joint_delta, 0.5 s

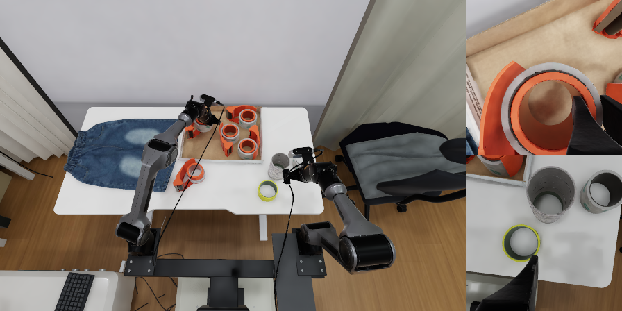R joints 6 61 -31 2 41 -3, 220 -280 203, 36 5 -93, 13 -99 0, 99. L joints -21 146 -126 0 47 3, 560 85 88, 39 -17 -91, -41 -91 0, 19. Camera -163 -19 1061, 48 -1 -88, 0 -100 1

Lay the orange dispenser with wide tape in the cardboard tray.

R500500500500500500501 L498503500502498498481
